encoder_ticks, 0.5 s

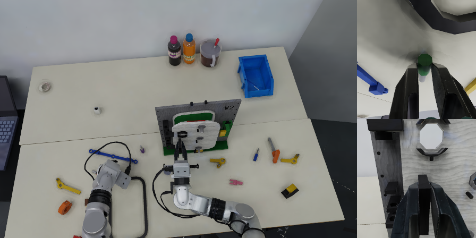R joints -54 -13 63 9 38 -4 -72, 395 9 175, 99 -3 14, -3 -100 0, 10. L joints -69 51 -72 45 32 -10 -63, 362 308 17, 18 39 -90, -90 44 2, 13. Camera 79 22 1017, 44 -2 -90, -8 -100 -2
1432,1897,2767,2152,2484,1998,1232,10,1265,2629,1226,2564,2417,1931,1328,13

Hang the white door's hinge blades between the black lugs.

1425,1904,2762,2171,2488,1992,1242,0,1265,2629,1226,2564,2417,1931,1328,1
